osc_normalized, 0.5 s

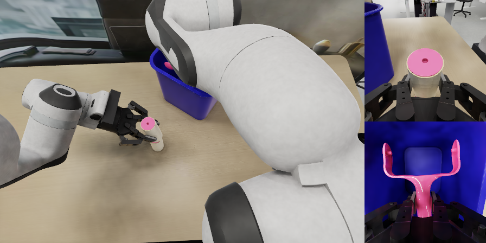R 628 -101 241, 0 -3 -100, 82 -57 2, 21. L 424 45 177, -15 -85 -51, -99 16 2, 40. Camera 174 -38 862, 37 -1 -93, -3 -100 0

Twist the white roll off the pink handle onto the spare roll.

[0.000, 0.000, -0.003, 0.006, 0.007, -0.003, 0.99, 0.000, 0.000, 0.000, 0.000, 0.000, 0.000, 1.00]
